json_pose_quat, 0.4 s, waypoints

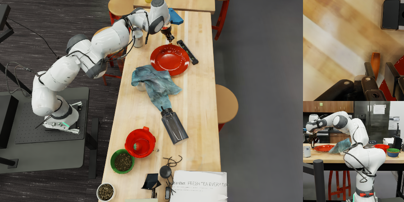R 722 414 55, 28 16 -95, 45 -89 -2, 20. Camera 527 -544 1040, 3 45 -89, 100 -8 0
{"arm": {"position": [0.722, 0.414, 0.055], "rotation": [0.045, -0.960, -0.226, -0.157], "gripper": 0.020}}

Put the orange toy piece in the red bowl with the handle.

{"arm": {"position": [0.749, 0.422, 0.023], "rotation": [0.038, -0.956, -0.237, -0.169], "gripper": 0.021}}
